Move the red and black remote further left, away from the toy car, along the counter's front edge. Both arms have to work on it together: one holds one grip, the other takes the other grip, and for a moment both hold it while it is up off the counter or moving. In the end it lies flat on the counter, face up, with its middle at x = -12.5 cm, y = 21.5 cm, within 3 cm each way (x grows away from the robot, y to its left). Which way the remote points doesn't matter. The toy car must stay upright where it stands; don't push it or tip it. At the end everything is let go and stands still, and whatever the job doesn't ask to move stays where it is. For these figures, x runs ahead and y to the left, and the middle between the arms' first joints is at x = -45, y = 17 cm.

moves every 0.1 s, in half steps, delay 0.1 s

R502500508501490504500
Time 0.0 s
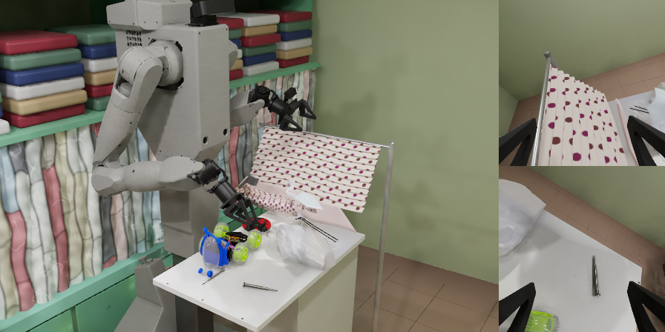C520 R503679615566561457475463410089e378672693 L555629716577534446436532430089e431669783

R502500514502484508500
R504498522502470514500e479496433
R506494527503460518500e479492412
R509490531502452520500
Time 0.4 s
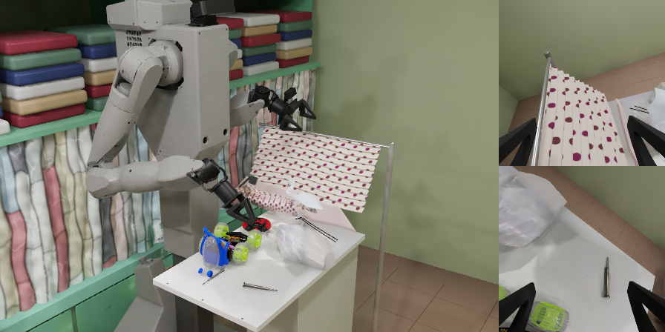C520 R504681622568569474498467406089e374671683 L555629716577534446436532430089e431669783

R511488530500450521500
R510490535503444524500
R512490542503438526500e516476360
R512490540504434528500e533474362
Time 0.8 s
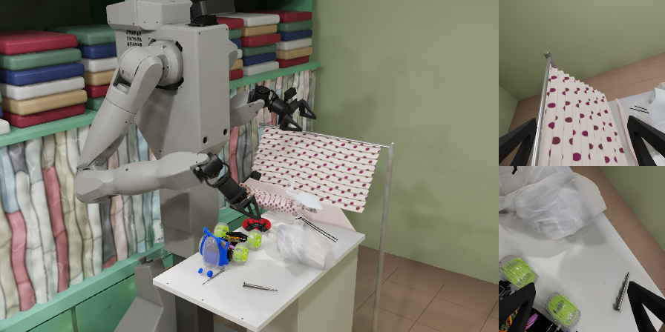C520 R505681632562579500535473410089e373667661 L555629716577534446436532430089e431669783

R515486531501438525500e548474370
R519484522500446521500
R517486524502448520500
R516486529502448520500
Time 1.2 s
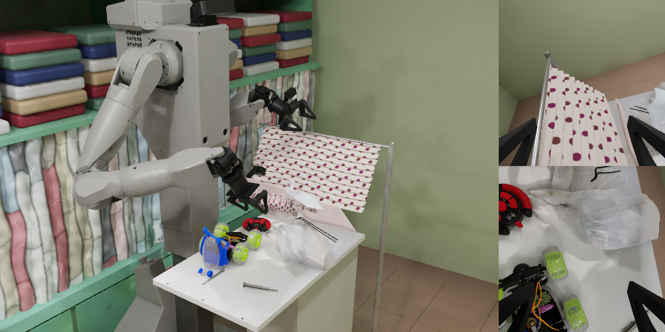C520 R507680643542587526572486432089e381663640 L555629716577534446436532430089e431669783

R518484528502446520500
R521484531499442517500e583460404
R523484537496440516500e587454404
R522484540490434509500e586450409
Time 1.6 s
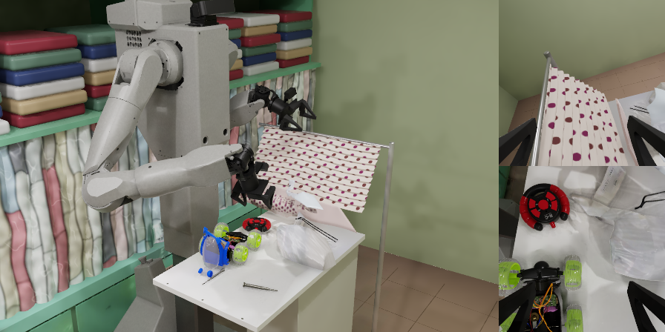C520 R508680651521590538591496459089e392658627 L555629716577534446436532430089e431669783

R523484545485428504500e591452418
R524484549479424498500e594452427
R526484555475420493500e596454435
R527482557474418491500e600456442
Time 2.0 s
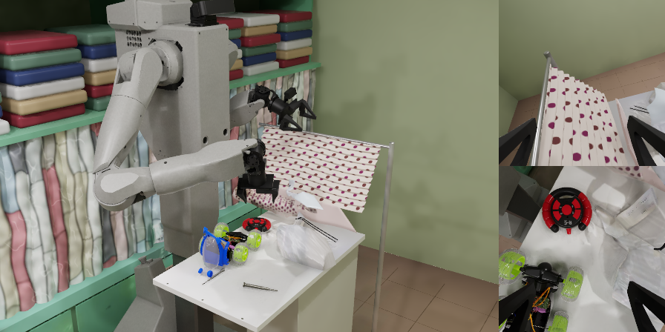C520 R510680660507593537600495494089e403653617 L555629716577534446436532430089e431669783

R529482556472418489500e603458452
R531480558471418487500e607458459
R534478559473418485500e609460467
R535478565475418484500e613460474
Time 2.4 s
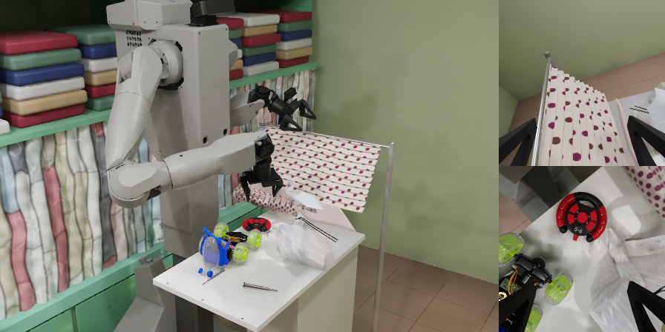C520 R511680669496597524591494541089e418646610 L555629716577534446436532430089e431669783

R535476565475420484500e613460480
R535484558477426484500e606462484
R536492552479432485500e597462489
R529512537482448488500e574468491
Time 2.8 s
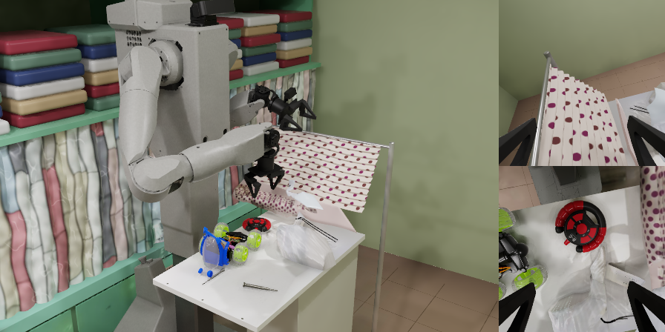C520 R513680679494599511566496575089e430642608 L555629716577534446436532430089e431669783

R527528521487464489500
R522550504491476492500
R510568497493482496500e514484492
R504572499495486497500e516480489
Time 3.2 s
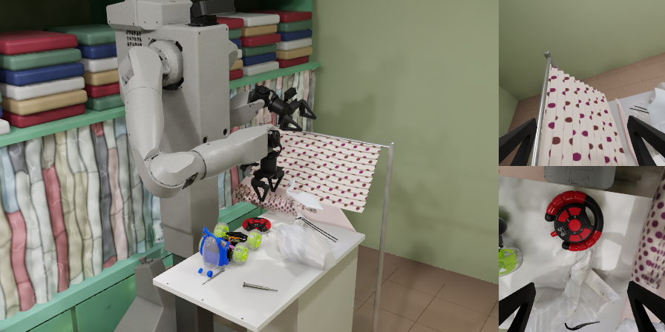C520 R516691683498600504548498588089e437639607 L555629716577534446436532430089e431669783

R509560493493486498500
R527532484494490493500
R517530493496492495500
R507516502e512490497
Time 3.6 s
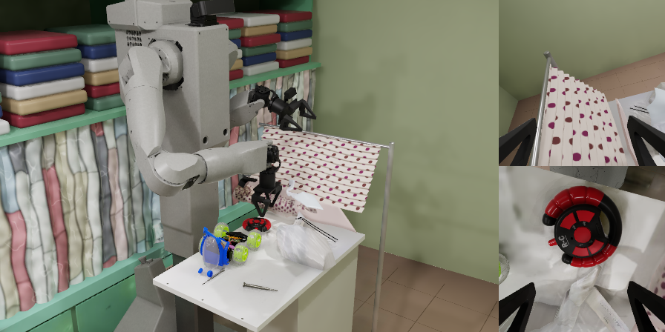C520 R515702681498600501540500592089e438638606 L555629716577534446436532430089e431669783

R507502502e513488496
R512492499
R520486496
R514492498
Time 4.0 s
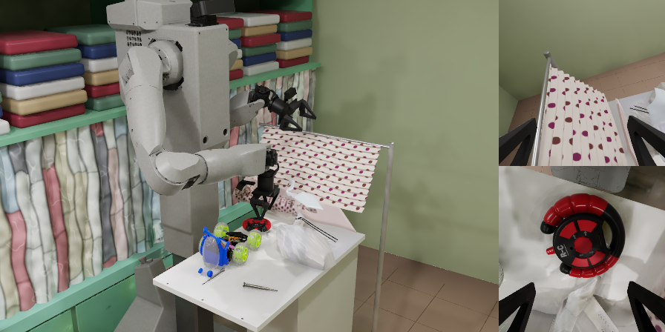C520 R515702682498600501539500592089e439637606 L555629716577534446436532430089e431669783

R506496500
R504498501
hold
hold
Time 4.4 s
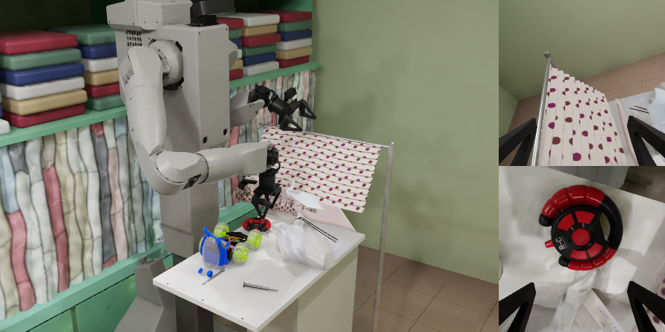C520 R516702682499600501540500592089e439637606 L555629716577534446436532430089e431669783

hold
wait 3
R502508499
R504516499504500499500
R506530500506498498500
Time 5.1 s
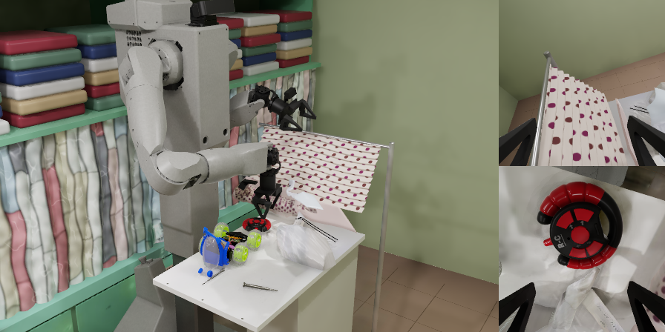C520 R517702682500600501540499591089e439638606 L555629716577534446436532430089e431669783

R504540499508498498500
R498546501506498500500
R492544502
R494534502502498501500
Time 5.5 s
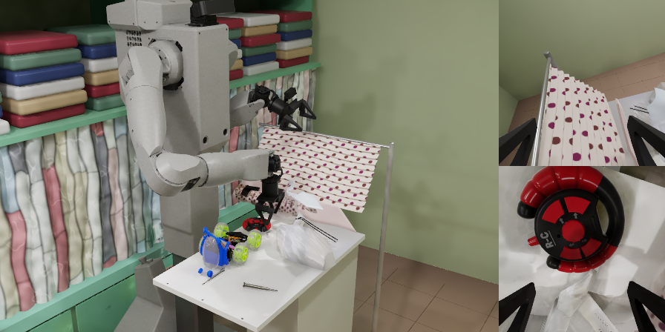C520 R519710681502600505540495592089e438639607 L555629716577534446436532430089e431669783

R494526502
R493522504
R492520502
R493520504e487516512
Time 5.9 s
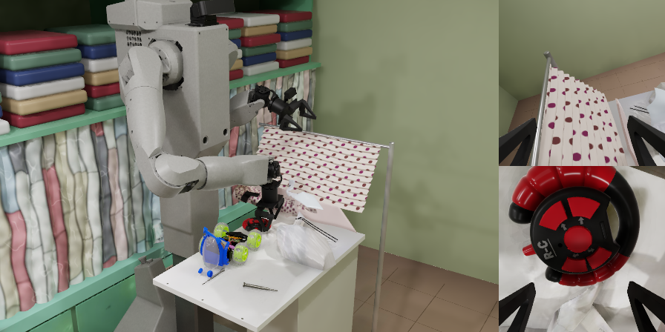C520 R519714681502600505539494592089e437640608 L555629716577534446436532430089e431669783

R493514506e488516510
R490516509
R491516507
R494512502
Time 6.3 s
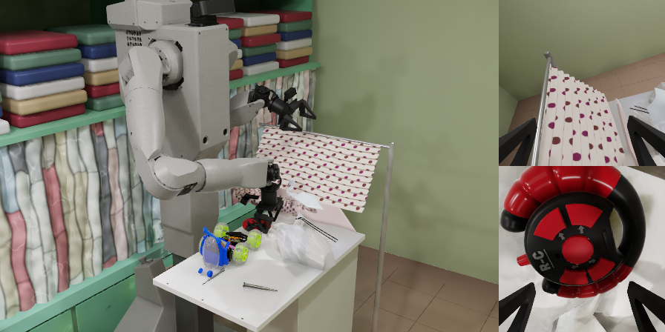C520 R519716681502600506539494592089e436642609 L555629716577534446436532430089e431669783

R493508504
R493504504
R495504504
R497502503
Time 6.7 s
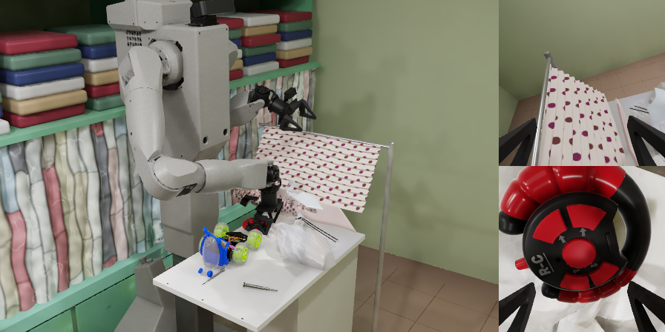C520 R518717681502600506539494592089e436642609 L555629716577534446436532430089e431669783

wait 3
R493502504
R488504508502498499500
R484504511
R484504511
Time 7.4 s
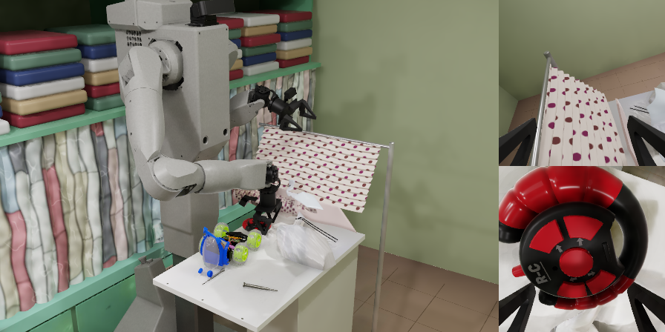C520 R516717684502600507538493592089e435643609 L555629716577534446436532430089e431669783

R491502505500500500491 Le507502510
R496500499500500500491 Le505502511
R499500498500500500482
R499498498500500500482
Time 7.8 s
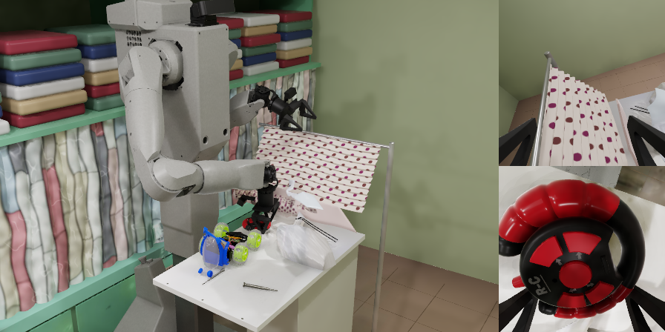C520 R516718684502600507537493593082e435643610 L556629716577534446436532430089e431669784

R499498498500500500491
R501500498500502500491
R501486498500502500491
R499474498
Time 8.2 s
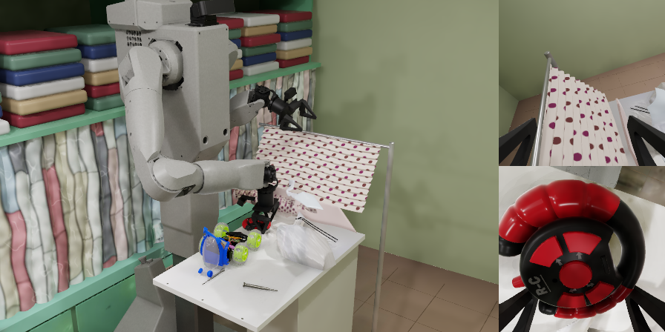C520 R515717685501600507537493593081e434643609 L556629716577534446436532430089e431669784

R498460499502506501490
R501450496504514501490
R502446491509528502490e479498493
R495452491512538505490e471502494
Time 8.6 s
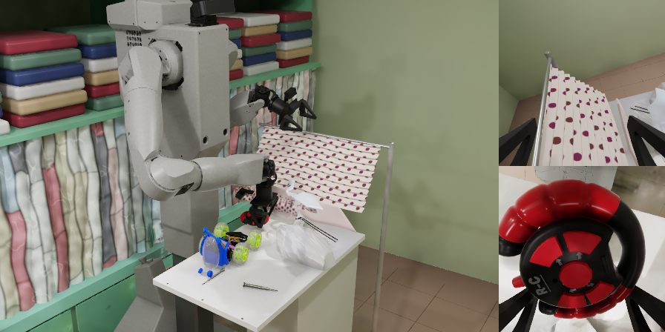C520 R515709685501599511546490588081e432642608 L556629716577534446436532430089e431669784

R484464494515546510490
R471476500516548514490 Le505502511
R475476499518552512490 Le507502510
R480472495518552512490
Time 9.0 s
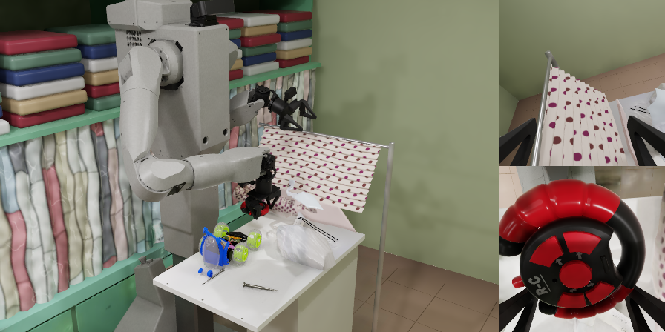C520 R512701684500598522574486566081e425643607 L556629716577534446437532430089e432669785

R479472493518552512490 L486510494502506501500
R478474496518552512490 L474518489503512503500
R477474498518552512490 L451534483506522507500
R477474498518552512490 L438544480509528508500
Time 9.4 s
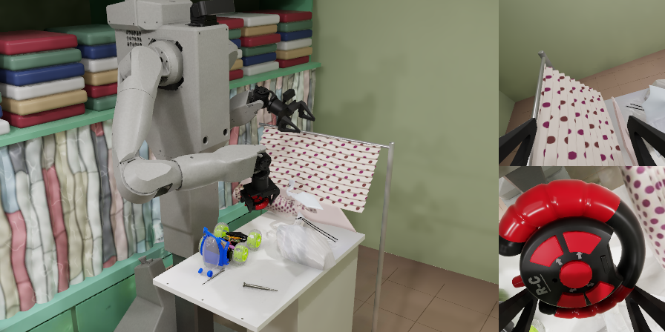C520 R509695683503594533594486532081e416643607 L552632714572536441431532435089e430668791

R479472498518552512490 L425552478511534509500
R477474498518552512490e435512514 L423556476511536509500
R477474498518552512490e434514517 L418558476511536509500
R474476503520554511490 L418558476512536511500
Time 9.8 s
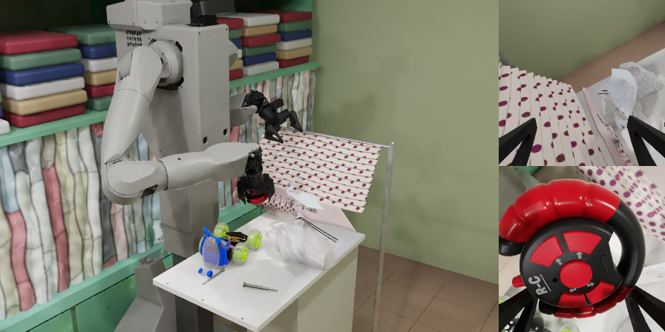C520 R507688681513589543599492488081e404645609 L534642708551545427414530459089e427663806

R471476502520552513490 L418560476512536511500e495476554
R473476499520552513490 L422560474511536509500e501480546
R477476500518548512490 L423558476511534509500
R476480503516544512490 L420558475512536511500
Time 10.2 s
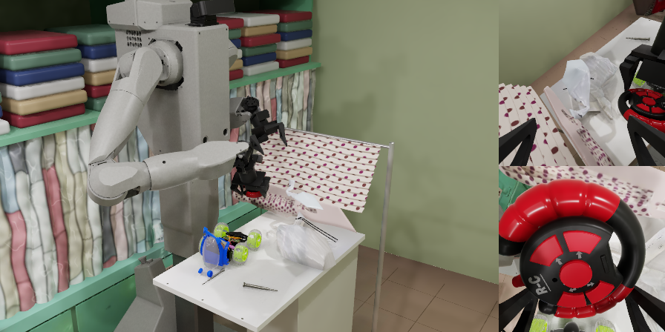C520 R504682680522585547590501456081e394647612 L520652703531552420406526480089e428659815

R477486509513532509490 L427556479513534509500
R484490509510524505490e462524540 L434552481510532507500
R490496507507512504490e477518529 L450540485507524504500
R494498508505504503490 L466530489505518503500
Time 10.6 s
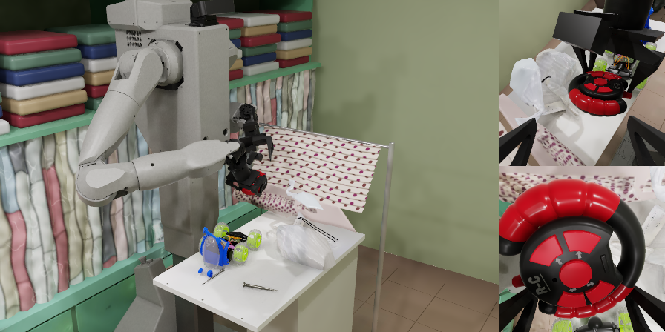C520 R501680679527584547579508440081e386650617 L506662699510559420402521503089e432658822

R496500509 L484514494502510501500
R501496504 L496504499e501502498
R504496501 Le495500495
R504496501
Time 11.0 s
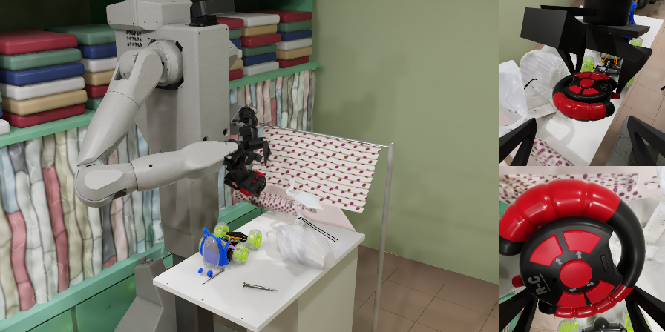C520 R500681680526584548580509440081e385650619 L504664698506560420402520508089e434658823

R502496501
hold
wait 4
L501506498
L500510494
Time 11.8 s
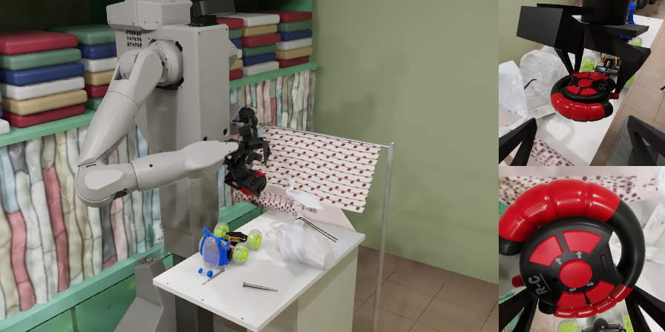C520 R501681680526584548580509441081e385651619 L504663698506560420402520508089e434658823

L501518487
L502520485
L500516485498500499500
L501512487
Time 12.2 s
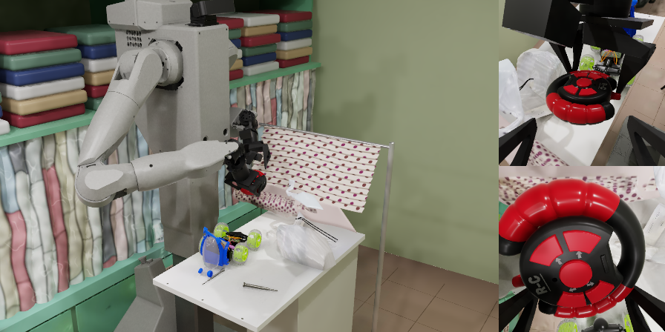C520 R501680680526584548580509441081e385651619 L504667696507560420403521508089e434659822

L499510488
L499512488
L501510489
L501508489
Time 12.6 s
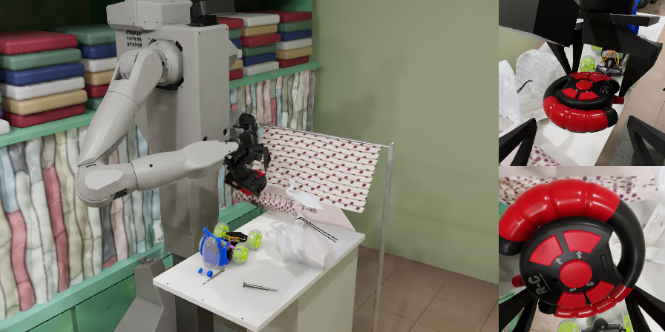C520 R501680680526584548580509441081e385651619 L504669694506560420403521508089e434660820

L501506487
L502504491
L501502496
hold
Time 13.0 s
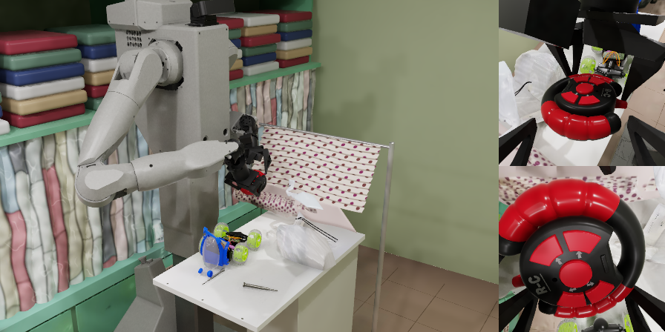C520 R501680680526584548580509441081e385651619 L504670693506559420403521508089e434660819

hold
L498500492
L498500486
L499498490498500501495
L503500497500500500495
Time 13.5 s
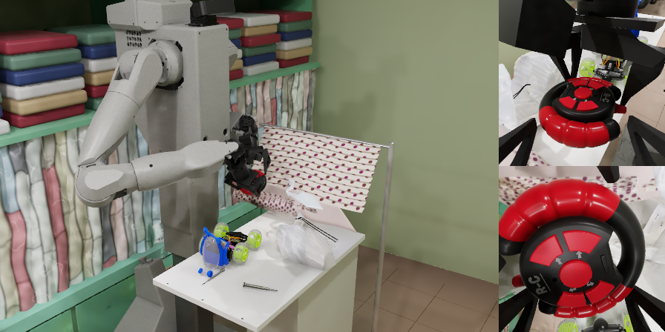C520 R501680680526584548580509441081e385651619 L504669691506559419403521508087e434661818

L500500500500500500492
L500500500501500502492
L498502501501500502492
L500500500500500500492
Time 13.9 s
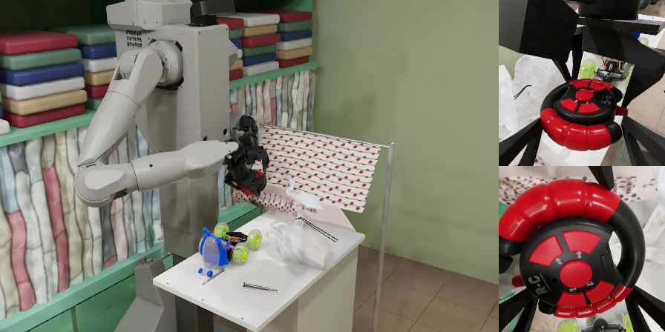C520 R501680680526584548580509441081e385651619 L504669691506559419403521508078e435661818

L500500500500500500495
L500502500500500500495
R505500503 L503502503500500500506
R510500507 L509500508
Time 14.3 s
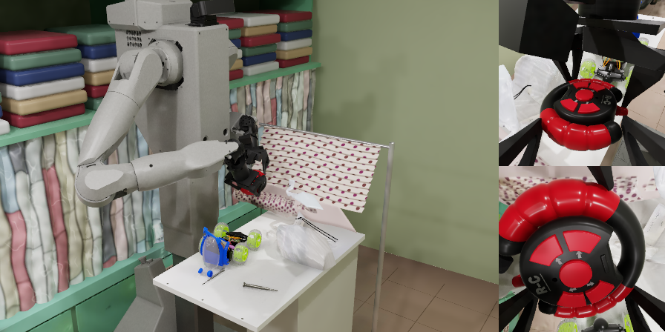C520 R501680681526584548580509441081e386651619 L504669691506559419403521508077e435661818

R515500508 L513500509
R515500508 L513500509
R513500509 L513500509
R510500507 L508500506
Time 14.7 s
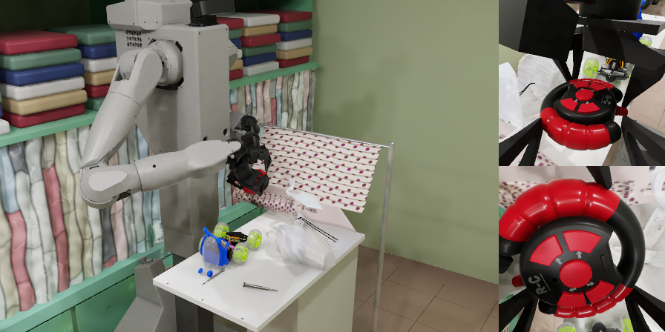C520 R503680682526584548580509440081e388653621 L506669693507559419403521507077e435661818

R509502510 L510500505
R510502512 L509502508
R506504513 L506502507
R501506510 L501504504
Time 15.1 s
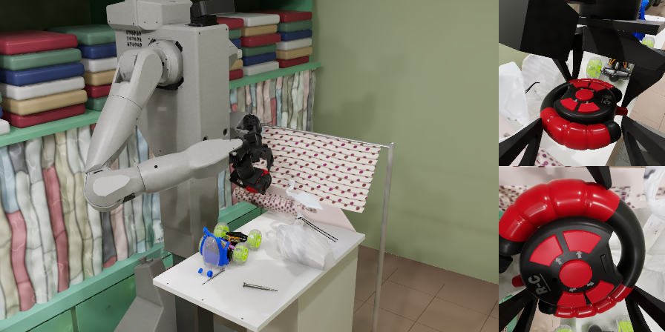C520 R506680683527584548580508440081e390658626 L509669694508558419403522507076e436662818

R498504507
R495502504
R495502504
R495502504
R497500503
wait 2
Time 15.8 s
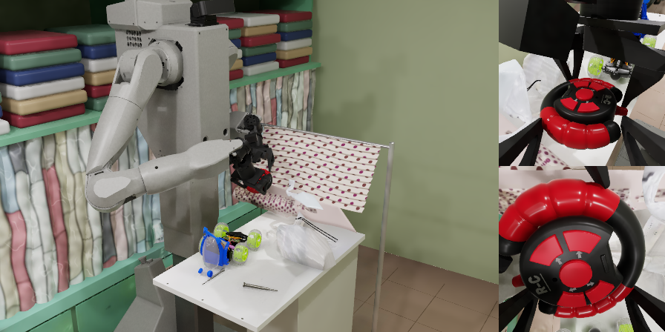C520 R506680683527584548579509440081e390659628 L509669694507559419403522507076e436662818

hold
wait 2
L500500500500500500514
L500500500500500500513
L502500499500500500509
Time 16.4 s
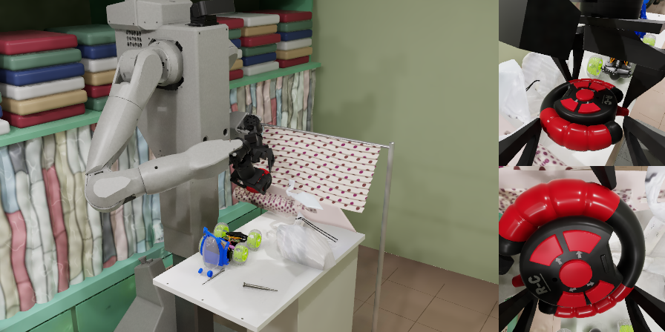C520 R505680684526583549580509441081e390659628 L509670694507559419403521507088e436662818

R503502495 L502496499
R503504497
R503502497
R499518496498500501490 L501490504
R498534494496498501490 L500484506
R496558493490496503490 L503472510500498500500
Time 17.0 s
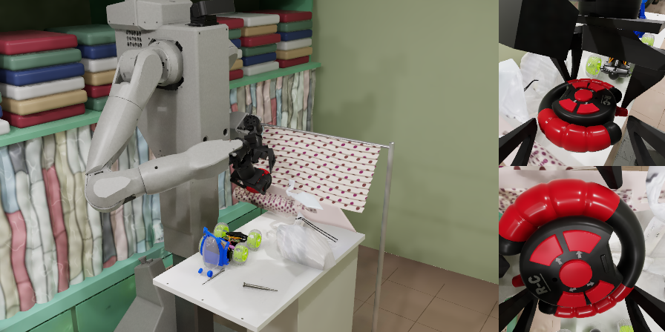C520 R506682683526584548580508441081e389659628 L508669694506559419402521508088e436662818

R494572493488496503490e489510520 L510464512500496500500
R496550495492498502490e490512524 L509472510
R499550498488496503490 L517470508499492498500
R504556507483488505490 L526464509500486500500
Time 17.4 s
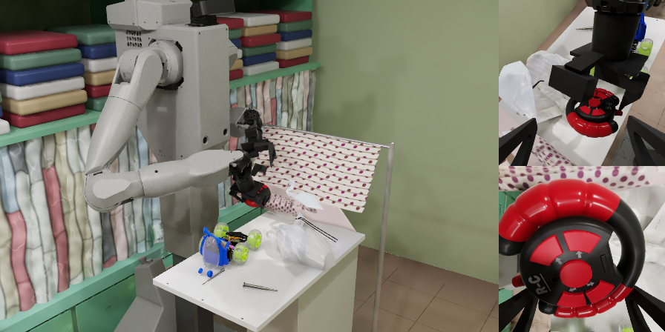C520 R504694682523588541582505442081e389660630 L509664696508559420402520505088e436662818

R515554502473484506490 L540452509499478498500
R526540497468484505490e563510494 L547448505499474498500e481518441
R538524495464484504490e575512499 L548448507498472499500e473518429
R539524505466486504490 L546446508496472499500
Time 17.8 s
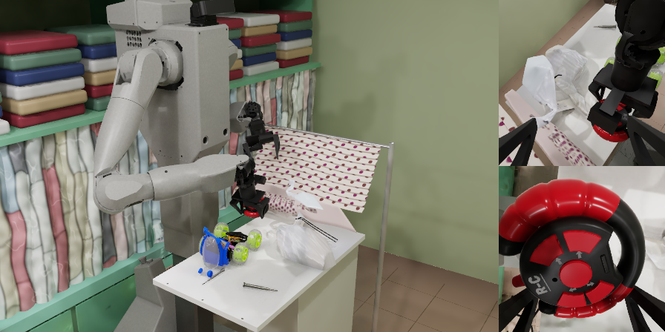C520 R506705681515596522588498453081e397660628 L517656698521560423403521490088e435664812

R524514512482490503490 L526464505498484499500
R527512499482492501490 L523470508499486498500e476508446
R526518490477492500490e537514519 L524470512502484499500e467504437
R518520499480492504490e529518527 L524468510498482501500e466504433
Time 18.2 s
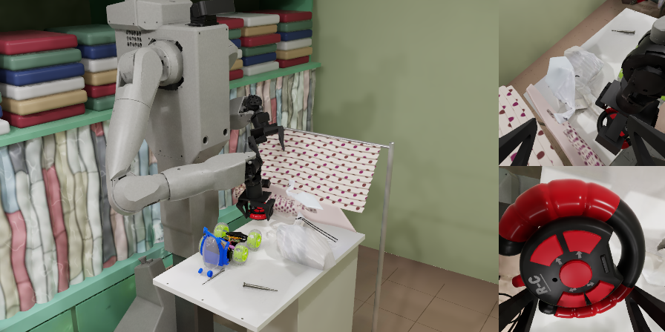C520 R508710682508599507592495461081e407662629 L523650701530561427405521479088e432666803

R517518510490496501490 L516472504496488499500
R501524516497496503490 L511484503498492499500
R504522505494496502490e499516527 L510490505501494498500e485500469
R509516495494498500490e497518532 L510488505499494498500e481498464
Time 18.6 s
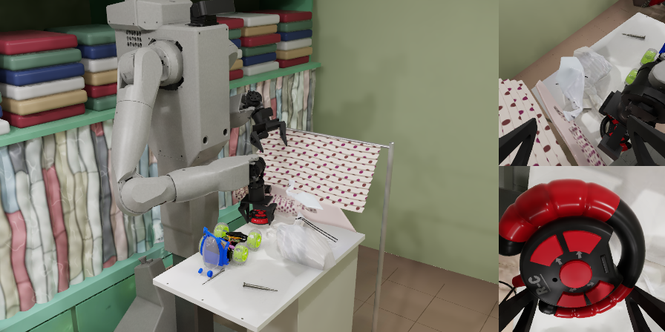C520 R510714683508600501593493464081e410664633 L524647701534560428406521473088e428666795

R507510504 L507488502
R496514514 L504492501
R496516507 L503496503
R499518504e486518539 L502496501e488498481
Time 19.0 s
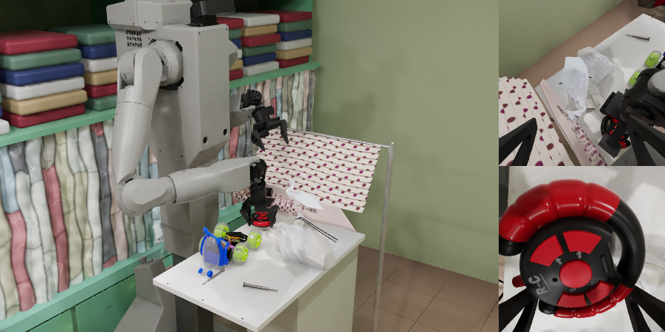C520 R511717683508600500593492464081e409667637 L525646701535559428406520472088e425666791

R501512502e485522544 L502498501e488498479
R497508511 L505498503
R490506517
R500500506
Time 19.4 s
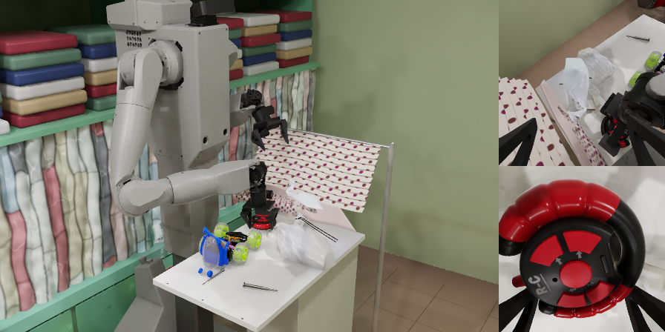C520 R511718683509600500593492464081e407668641 L525645701535559428407520471088e425666789

hold
hold
hold
hold
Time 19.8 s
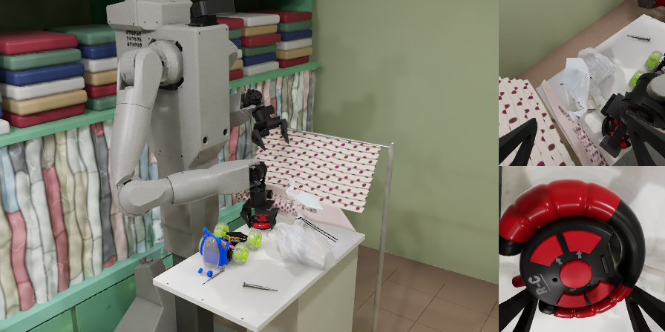C520 R511717684509600500593492464081e407669641 L526645701536559428407521471088e425666789

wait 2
R500500500498500501514
R500500500498500501509
R500500500500500500508
hold
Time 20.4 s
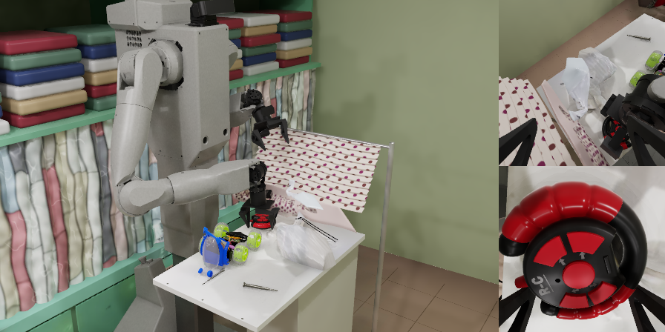C520 R511718684508600501593493464089e407669641 L526645701536559428407521471088e425666789

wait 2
R500500494
R499498490
R496494487
R495488483e485506513
R494476481e485504513
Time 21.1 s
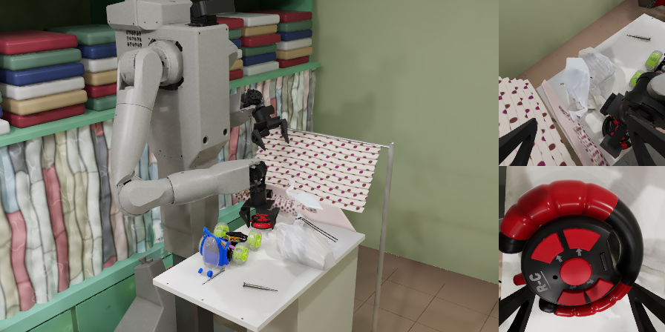C520 R511716682508600501593493464089e407669641 L526645701536559428407521471088e425666789

R494468485
R488460501
R496448493
R501454489e505498496
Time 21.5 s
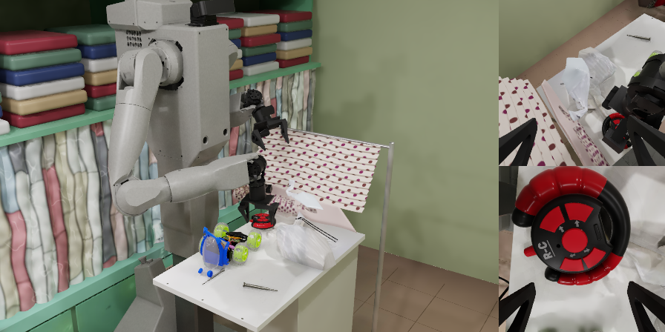C520 R509709681507600502594494465089e406668641 L526645701536559428407521471088e425666789

R506462486e505502503
R503482495
R494498508
R496502507
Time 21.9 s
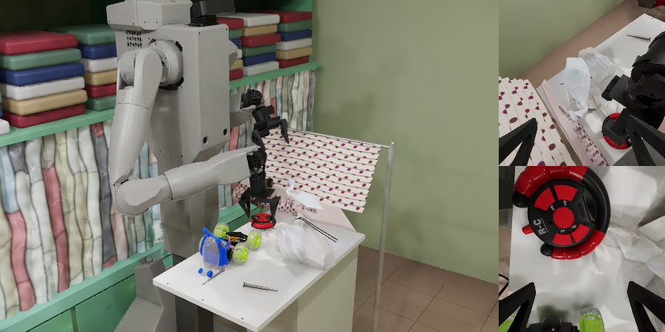C520 R511704677509600500593492464089e406668640 L526645701536559428407521471088e425666789

R497502505
hold
hold
hold
